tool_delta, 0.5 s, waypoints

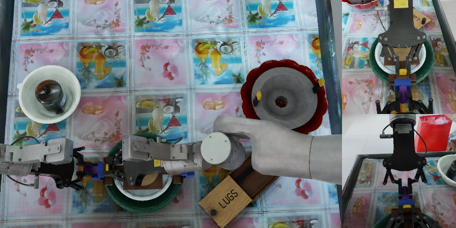R -124 976 186, -88 47 -3, -4 -1 100, 13. L -182 985 185, 73 68 2, 4 0 -100, 13. Camera 1089, 0 95 30, 100 0 0

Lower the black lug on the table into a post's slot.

R500500499500500500511 L500500500500500500515
